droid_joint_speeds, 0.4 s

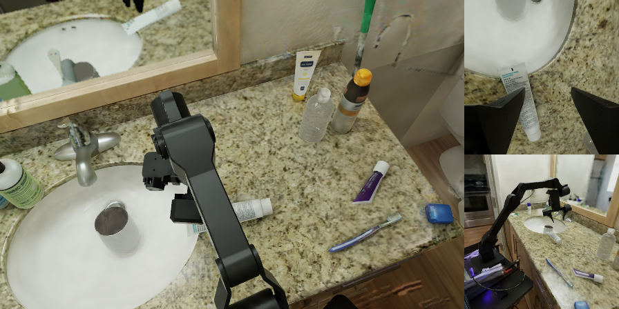R joints -19 128 132 -81 3 -64, 446 -167 104, 20 -13 -97, 68 -70 23, 62. Camera 146 0 758, 39 -35 -85, -67 -74 -1

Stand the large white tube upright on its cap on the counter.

[0.01, -0.01, -0.10, -0.11, 0.23, -0.17, 0.23]
